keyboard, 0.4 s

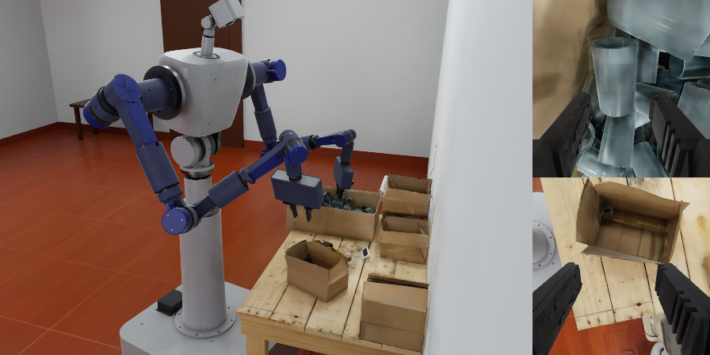R 111 610 1330, 18 94 30, 85 1 -53, 41. L 324 789 1952, -9 99 15, 9 16 -98, 32. Base. Head 17 63. Camera 893, 0 34 94, 100 0 0

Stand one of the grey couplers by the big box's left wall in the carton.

R> x1 L> a3 f7 w2 x1
